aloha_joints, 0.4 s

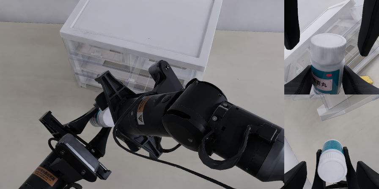R joints 48 88 -76 2 41 95, 239 59 258, 35 54 -76, -52 -56 -64, 61. L joints -65 74 -13 -41 -56 63, 250 88 220, 88 -46 -12, -42 -64 -64, 35. Camera 8 -7 706, 53 3 -85, 5 -100 0
[-1.131, 1.291, -0.234, -0.716, -0.974, 1.097, 0.36, 0.835, 1.540, -1.326, 0.040, 0.720, 1.655, 0.62]

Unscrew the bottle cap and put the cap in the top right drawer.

[-1.131, 1.291, -0.234, -0.716, -0.974, 1.097, 0.21, 0.840, 1.551, -1.324, 0.026, 0.719, 1.671, 0.21]
